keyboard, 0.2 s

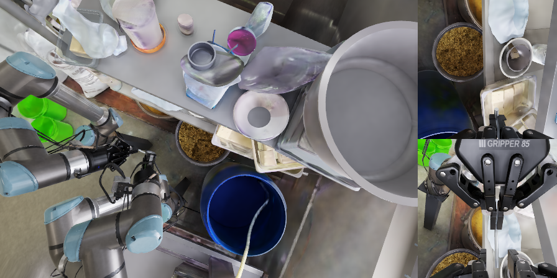R -224 630 -9, -28 78 56, 38 -44 81, 30. L -275 631 16, 47 85 23, 39 -43 81, 5. Camera 1187, 0 100 9, 100 0 0

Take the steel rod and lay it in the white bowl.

R> f2 w1 x1 L> x5
